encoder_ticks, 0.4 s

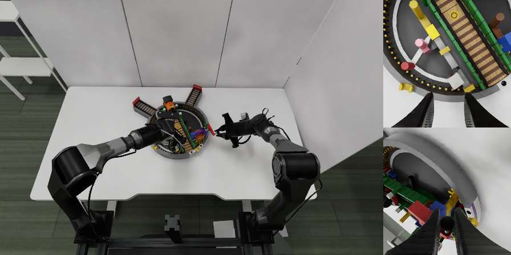R joints 2 101 -56 54 44 23, 359 -171 110, 28 57 -77, -77 -34 -54, 13. L joints -50 103 -76 20 54 -52, 301 38 140, 33 -3 -94, -12 -99 -1, 28. Camera -106 -36 939, 51 -2 -86, 1 -100 3
2069,3200,1412,2665,2548,2306,13,1476,3221,1179,2271,2666,1457,28

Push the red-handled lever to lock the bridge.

2069,3203,1374,2635,2570,2323,10,1476,3221,1179,2271,2666,1457,28
